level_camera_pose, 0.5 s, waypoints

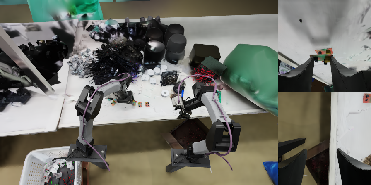R 246 849 380, -70 71 -7, -12 -2 99, 54. L -30 958 514, 20 98 0, 11 -2 99, 29. Camera 1003, 2 85 53, 100 -2 0
R561712345430571493488498599054 L493739379520598500511498599029

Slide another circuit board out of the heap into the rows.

L491745378517599499507499600017
